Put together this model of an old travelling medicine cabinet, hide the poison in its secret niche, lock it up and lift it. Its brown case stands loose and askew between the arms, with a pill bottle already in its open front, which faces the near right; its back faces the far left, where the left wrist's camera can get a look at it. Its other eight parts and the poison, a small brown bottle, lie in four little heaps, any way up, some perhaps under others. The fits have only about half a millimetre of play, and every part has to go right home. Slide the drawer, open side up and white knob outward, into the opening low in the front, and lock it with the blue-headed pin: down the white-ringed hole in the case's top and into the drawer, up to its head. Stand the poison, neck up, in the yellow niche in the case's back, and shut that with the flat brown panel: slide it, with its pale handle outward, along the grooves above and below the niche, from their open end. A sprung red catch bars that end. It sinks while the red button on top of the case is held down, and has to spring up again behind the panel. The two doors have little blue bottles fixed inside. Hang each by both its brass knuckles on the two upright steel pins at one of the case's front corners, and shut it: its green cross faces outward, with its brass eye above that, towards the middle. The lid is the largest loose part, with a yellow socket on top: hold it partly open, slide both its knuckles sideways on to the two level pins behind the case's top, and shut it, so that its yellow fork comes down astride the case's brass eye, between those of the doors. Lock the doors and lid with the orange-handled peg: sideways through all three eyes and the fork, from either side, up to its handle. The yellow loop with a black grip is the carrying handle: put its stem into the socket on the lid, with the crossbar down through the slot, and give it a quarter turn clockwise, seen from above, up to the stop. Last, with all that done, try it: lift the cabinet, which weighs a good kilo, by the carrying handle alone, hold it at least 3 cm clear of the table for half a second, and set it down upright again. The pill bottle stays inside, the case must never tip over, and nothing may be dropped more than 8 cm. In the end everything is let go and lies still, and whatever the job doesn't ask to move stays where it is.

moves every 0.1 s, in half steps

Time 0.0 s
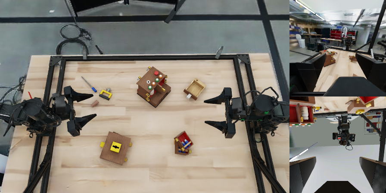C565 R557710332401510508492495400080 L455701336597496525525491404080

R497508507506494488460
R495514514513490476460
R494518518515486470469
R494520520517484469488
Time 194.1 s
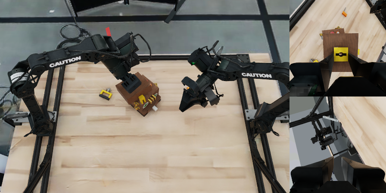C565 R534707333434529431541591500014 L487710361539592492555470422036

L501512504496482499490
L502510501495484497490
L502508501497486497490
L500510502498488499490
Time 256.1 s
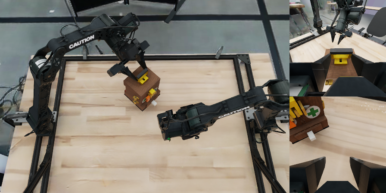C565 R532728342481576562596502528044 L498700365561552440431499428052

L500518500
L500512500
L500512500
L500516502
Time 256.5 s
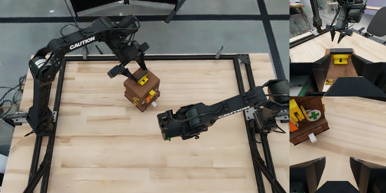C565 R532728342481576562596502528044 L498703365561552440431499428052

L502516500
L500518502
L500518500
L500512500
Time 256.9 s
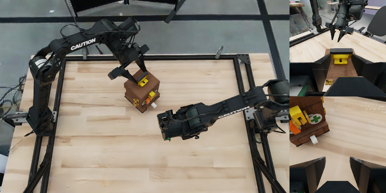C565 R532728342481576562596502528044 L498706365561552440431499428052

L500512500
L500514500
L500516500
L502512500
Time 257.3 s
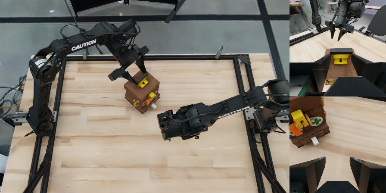C565 R532728342481576562596502528044 L498708365561552440431499428052

L500512500
L500510502
L500508502
L500508502
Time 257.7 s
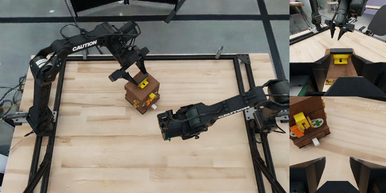C565 R532728342481576562596502528044 L498710365561552440431499428052

L500510500
L500510500
L500510500
L500510500
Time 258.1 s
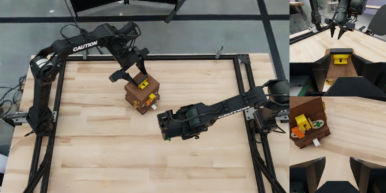C565 R532728342481576562596502528044 L498712365561552440431499428052

L500508500
L500508500
L500510500
L500510498
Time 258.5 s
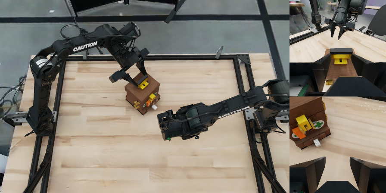C565 R532728342481576562596502528044 L498712365562551440431499428052

L500510500
L500512500
L500512500
L498510500
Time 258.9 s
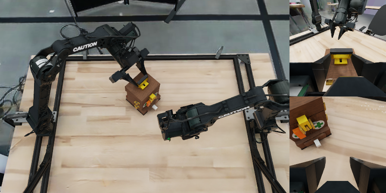C565 R532728342481576562596502528044 L498712365562551440431500428052

L498510500
L500508498
L500508498
L500510498
L498508499
L500506500
L500504500
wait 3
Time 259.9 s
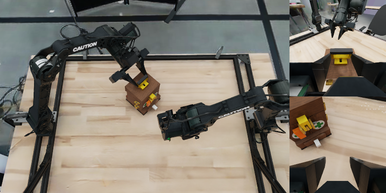C565 R532728342481576562596502528044 L498712365562550440431500428052

L500502500500500500514
L500502500500500500512
L500502500500500500510
hold
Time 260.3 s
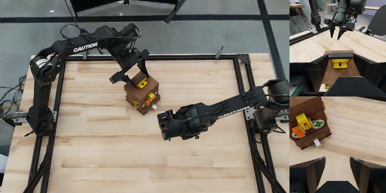C565 R532728342481576562596502528044 L499713364562550440430500428062

hold
hold
L492494508
L485490516
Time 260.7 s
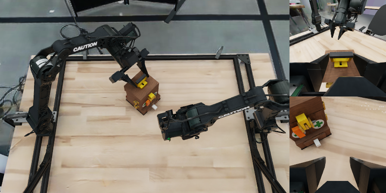C565 R532728342481576562596502528044 L498712366562550440430500428062

L483488516
L485488514
L487488513
L492492508
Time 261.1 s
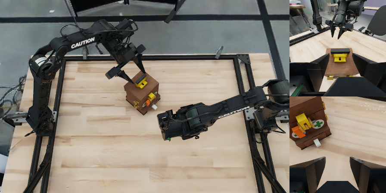C565 R532728342481576562596502528044 L495710369562550440430500428062

L494494508
L491494506
L490492509
L492494508
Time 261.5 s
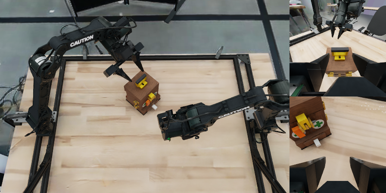C565 R532728342481576562596502528044 L493708370562550440430500428062

L494494508
L494494508
L494494508
L493494506
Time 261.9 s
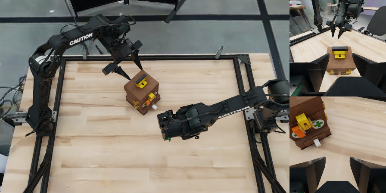C565 R532728342481576562596502528044 L492707371562550440430500428062

L495496505
L495496505
L495494505
L494494508
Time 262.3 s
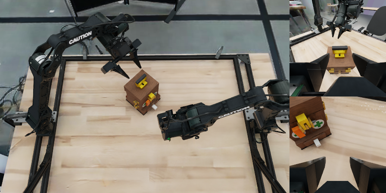C565 R532728342481576562596502528044 L491706372562550440430500428062

L493496506
L495494505
L495496505
L495494505
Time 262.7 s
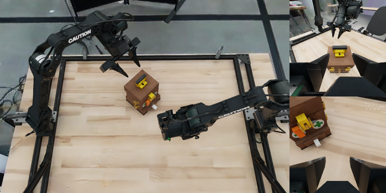C565 R532728342481576562596502528044 L490705373562550440430500428062

L497498503
hold
hold
hold
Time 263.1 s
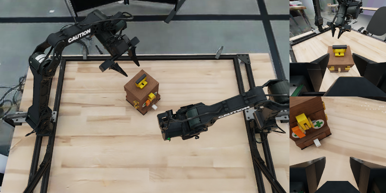C565 R532728342481576562596502528044 L489705374562550440430500428062

hold
hold
hold
hold
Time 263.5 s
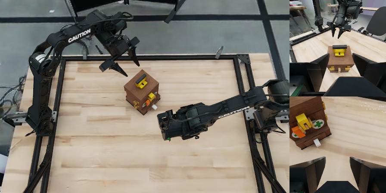C565 R532728342481576562596502528044 L489705374562550440430500428062

hold
hold
hold
hold
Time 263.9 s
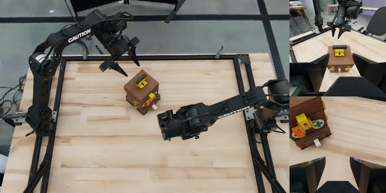C565 R532728342481576562596502528044 L489705374562550440430500428062

hold
hold
hold
hold
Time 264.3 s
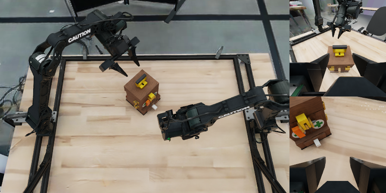C565 R532728342481576562596502528044 L489705374562550440430500428062

done
